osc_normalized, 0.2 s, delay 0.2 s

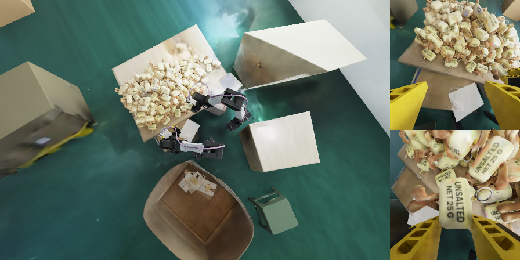R 328 39 114, 31 48 -82, 54 -80 -27, 43. L 275 305 228, 72 -15 -67, 4 -97 25, 94. Camera 56 230 1439, 8 -7 -99, -64 -77 0

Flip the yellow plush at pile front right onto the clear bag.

[0.092, 0.016, 0.240, 0.156, 0.381, -0.172, 0.31, 0.053, -0.261, 0.051, -0.257, -0.109, -0.172, -1.00]
